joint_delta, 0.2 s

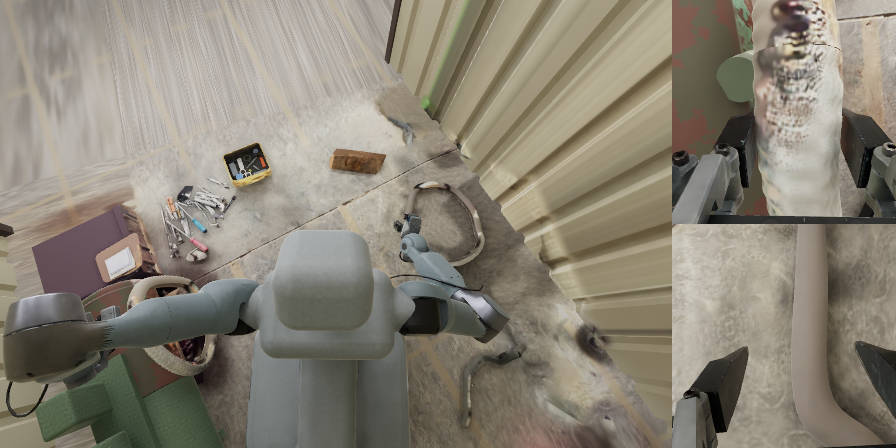R joints -67 43 -6 94 71 -16 36, 428 -333 88, 57 -9 -81, -18 -98 -1, 72. L joints 48 57 82 -112 -104 -12 37, -30 610 426, 32 8 -94, 39 -92 6, 45. Camera -47 -21 1514, 31 1 -95, 2 -100 0

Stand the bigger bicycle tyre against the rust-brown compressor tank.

R505501501489500499499499 L500500500500500500500455
